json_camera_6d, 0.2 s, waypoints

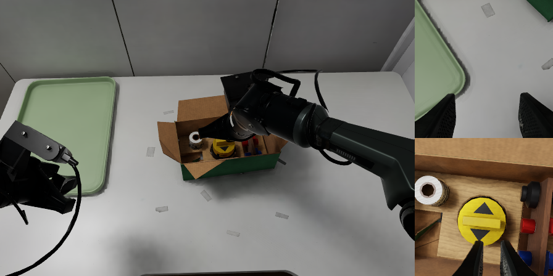R 55 -17 665, -12 13 98, 97 -21 14, 12. L -255 68 531, 28 1 96, 87 41 -26, 42. Camera 698, 0 -53 -85
{"right": {"position": [0.055, -0.017, 0.665], "rotation": [-0.221, -0.970, 0.104, 0.968, -0.206, 0.143], "gripper": 0.012}, "left": {"position": [-0.255, 0.068, 0.531], "rotation": [0.399, -0.910, -0.110, 0.873, 0.414, -0.258], "gripper": 0.042}}

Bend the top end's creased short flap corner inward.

{"right": {"position": [-0.003, 0.001, 0.638], "rotation": [-0.313, -0.950, -0.014, 0.926, -0.309, 0.216], "gripper": 0.006}, "left": {"position": [-0.255, 0.068, 0.531], "rotation": [0.401, -0.909, -0.111, 0.872, 0.416, -0.256], "gripper": 0.041}}
